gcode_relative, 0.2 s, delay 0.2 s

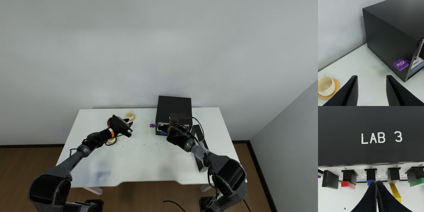R 399 -133 203, 66 -6 -75, -13 -99 -3, 0. L 419 127 234, 71 -58 -39, -65 -76 -5, 29. Camera -51 -34 945, 64 -2 -77, -3 -100 1

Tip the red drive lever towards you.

T1 G91 G1 X10.6 Y17.2 Z-2.3 A-0.3 B-0.1 C-0.1 S0.3
T2 G91 G1 X0.0 Y0.0 Z0.0 A0.0 B0.0 C0.0 S30.2
